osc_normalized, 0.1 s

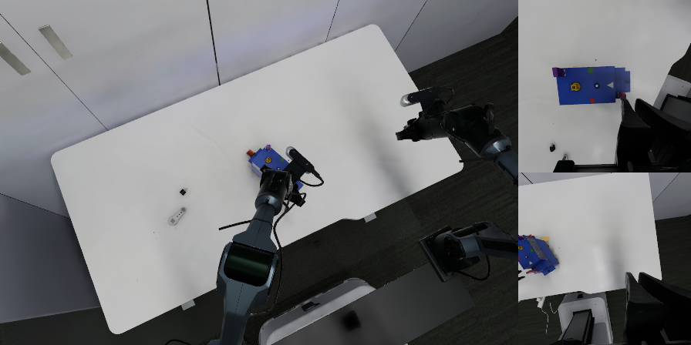R 300 -343 277, 31 -5 -95, -11 -99 2, 16. L 324 -9 138, 9 -25 -96, -93 -37 0, 14. Camera 132 192 1229, 23 -13 -96, -43 -90 2

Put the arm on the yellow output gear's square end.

[0.000, 0.000, 0.000, 0.000, 0.000, 0.000, 0.66, 0.002, -0.001, 0.000, -0.001, 0.004, -0.001, 0.74]
